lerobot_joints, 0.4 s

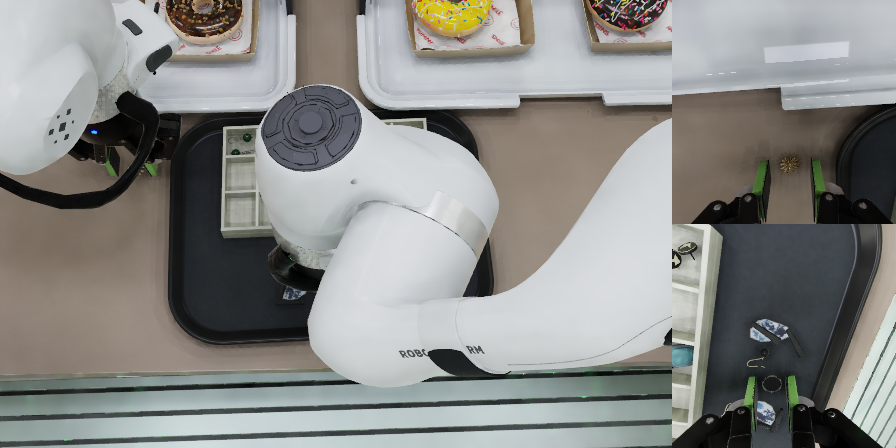R joints -3 5 60 -136 -8 138 140, 263 9 21, 0 -1 -100, -97 -24 0, 28. L joints -12 -6 -13 -146 -2 140 -20, 408 226 19, -1 0 -100, -2 -100 0, 36. Camera -3 3 866, 37 0 -93, -2 -100 -1
{"right_j1.pos": -2.5, "right_j2.pos": 5.0, "right_j3.pos": 60.1, "right_j4.pos": -136.2, "right_j5.pos": -7.6, "right_j6.pos": 137.7, "right_j7.pos": 139.8, "right_grip.pos": 34, "left_j1.pos": -11.8, "left_j2.pos": -6.4, "left_j3.pos": -12.8, "left_j4.pos": -145.8, "left_j5.pos": -2.2, "left_j6.pos": 140.3, "left_j7.pos": -20.4, "left_grip.pos": 43}

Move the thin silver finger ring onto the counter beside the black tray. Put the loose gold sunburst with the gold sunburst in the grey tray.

{"right_j1.pos": -2.1, "right_j2.pos": 6.2, "right_j3.pos": 59.7, "right_j4.pos": -136.4, "right_j5.pos": -8.9, "right_j6.pos": 138.7, "right_j7.pos": 140.7, "right_grip.pos": 31, "left_j1.pos": -11.8, "left_j2.pos": -5.4, "left_j3.pos": -12.8, "left_j4.pos": -145.9, "left_j5.pos": -1.9, "left_j6.pos": 141.6, "left_j7.pos": -20.6, "left_grip.pos": 40}
